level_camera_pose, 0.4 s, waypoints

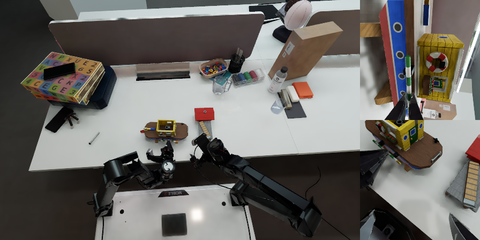R 80 860 339, -48 68 56, 76 1 65, 87. L -67 916 398, 4 17 99, 1 -99 17, 4. Camera 981, -1 87 50, 100 1 0
R520715335452568556576501565087 L483729349504517599501401517004

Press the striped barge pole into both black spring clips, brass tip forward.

R520715335452568556576501565088 L483730348504520598501402520000
